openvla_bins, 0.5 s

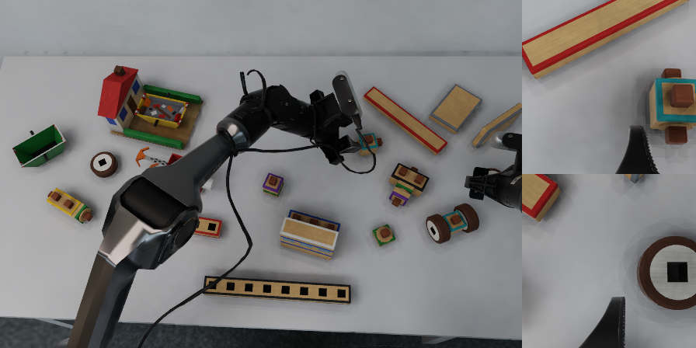R 424 19 837, 17 -6 98, 97 16 -16, 69. L 169 -74 890, 72 15 68, 20 89 -41, 50. Camera 849, -6 -41 -91

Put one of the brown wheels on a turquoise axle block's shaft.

130 128 128 130 128 129 177 133 131 134 127 129 130 125
